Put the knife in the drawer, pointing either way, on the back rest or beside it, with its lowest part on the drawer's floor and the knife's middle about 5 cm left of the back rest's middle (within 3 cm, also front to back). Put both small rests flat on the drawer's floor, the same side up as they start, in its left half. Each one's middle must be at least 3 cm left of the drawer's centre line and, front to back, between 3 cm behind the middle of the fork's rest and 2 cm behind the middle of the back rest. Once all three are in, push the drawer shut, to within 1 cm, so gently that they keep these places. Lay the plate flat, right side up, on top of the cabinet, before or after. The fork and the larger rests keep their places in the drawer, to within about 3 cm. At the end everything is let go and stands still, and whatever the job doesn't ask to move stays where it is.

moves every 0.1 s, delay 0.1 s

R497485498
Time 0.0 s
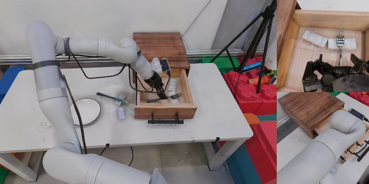C548 R542689418550585516517509402088e418585390

R494470495
R479456497500502502460
R464451497500505505460
R453465502500507508464
R465483503500506506484
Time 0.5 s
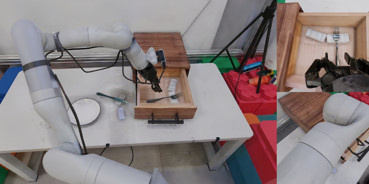C548 R530674415545588513509510401051e411582385

R460493504499507508494
R469494502500507507500
R457500507500507508500
R441508507499511511500
R431514511499510512500
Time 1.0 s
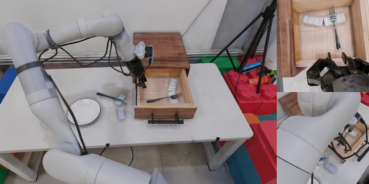C548 R509671417532594507492510401040e404583383

R432518510499510511500
R433522510499510512500
R433525511499510512500
R438530509499510512500
R441534508499510512500
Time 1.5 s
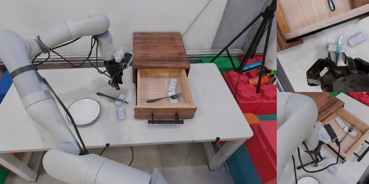C548 R474682422511599501469505405040e395590383

R462535505499508509500
R480533502499504505500
R493519500500502502500
R497506499
hold
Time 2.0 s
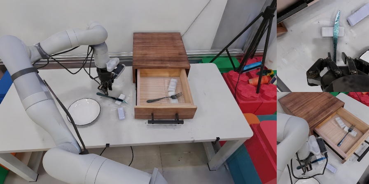C548 R460695424500600500460500408040e392596384

hold
hold
R498509499
R497519499
R496523498
R497521498499501501500
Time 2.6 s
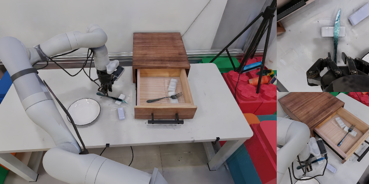C548 R459698424500600501460501408040e391597384

R499517498
R500515499
R499509499500500500460
R499504499500499500460
R499501500500500500474
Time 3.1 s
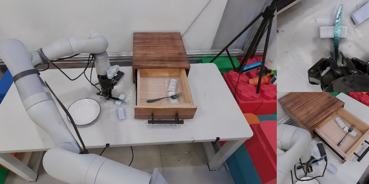C548 R459706424500600500459500409018e391600386

R500500500500500500491
R500500500500500500491
R500501500500500500491
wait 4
R500486500
R500471500
R502449502
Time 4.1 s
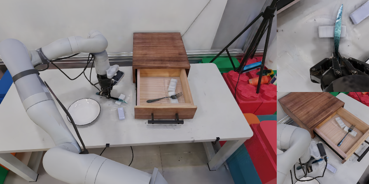C548 R458704423500600500459500409010e391599385

R503437502502500499491
R515434505506500497491
R527437506508500496491
R546452508509500496491
R559467510509500496491
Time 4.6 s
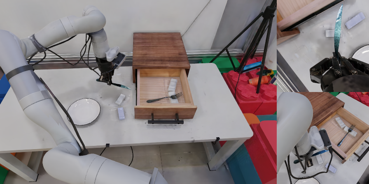C548 R466675425504600507461508408010e395587380

R566481509508500496491
R567488510507500496491
R568493510507501497491
R568494510507501497491
R569498511507501497491
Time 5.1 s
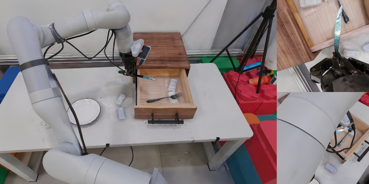C548 R499667431511597521463524410010e415577382

R569502512508500497491
R565516513509500496491
R562526514509501496491
R543541514505501498491
R529551513
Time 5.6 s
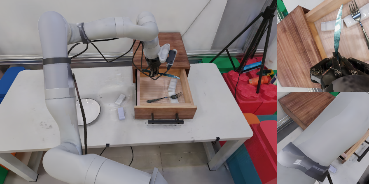C548 R532673439518592536466540415010e437576386

R512545509
R504534505
R500516503
R500505500
hold
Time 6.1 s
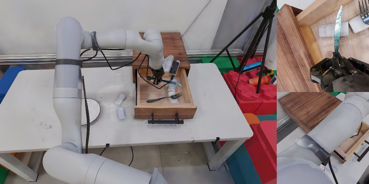C548 R537689443518592536466540415010e444583392

hold
R502508502502500500491
R503518505
R501521503
R500518502
R500509501500500500515
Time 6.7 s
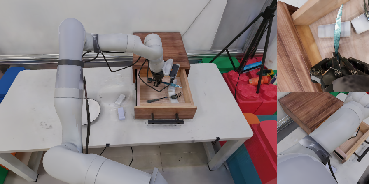C548 R537695445518591537466542416010e446585393

R500503500500500500515
R500500500500500500512
hold
hold
hold
